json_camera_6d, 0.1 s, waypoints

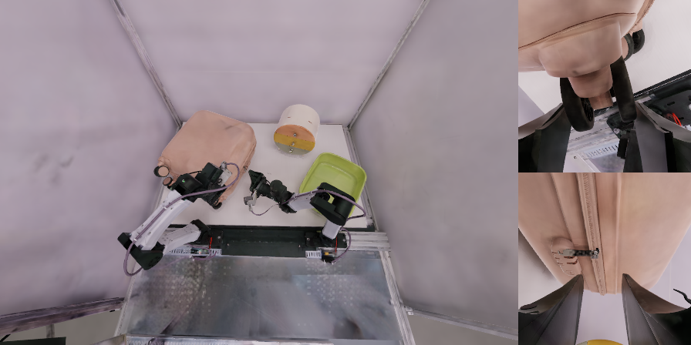R -42 12 940, -84 -40 37, -11 -55 -83, 32. L -222 93 835, 2 4 100, 77 64 -4, 52. Camera 969, 0 -49 -87
{"right": {"position": [-0.042, 0.012, 0.940], "rotation": [-0.534, 0.736, -0.416, -0.106, -0.546, -0.831], "gripper": 0.032}, "left": {"position": [-0.222, 0.093, 0.835], "rotation": [0.640, -0.768, 0.023, 0.768, 0.639, -0.039], "gripper": 0.052}}

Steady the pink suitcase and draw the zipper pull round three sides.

{"right": {"position": [-0.051, 0.003, 0.957], "rotation": [-0.523, 0.745, -0.413, -0.143, -0.555, -0.819], "gripper": 0.032}, "left": {"position": [-0.218, 0.094, 0.838], "rotation": [0.487, -0.873, 0.013, 0.873, 0.488, 0.007], "gripper": 0.009}}
